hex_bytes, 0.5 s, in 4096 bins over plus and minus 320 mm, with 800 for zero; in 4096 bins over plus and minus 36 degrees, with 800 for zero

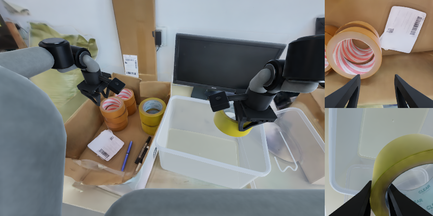R 225 359 282, -1 100 0, 3 0 100, 19. L -228 411 446, 0 100 0, -38 0 -93, 44. Base. Camera 620, 0 72 70, 100 0 0

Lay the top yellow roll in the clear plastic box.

7A88219FD7EA7DA861FFF7D67E08B58347DE7DF7FE800800800
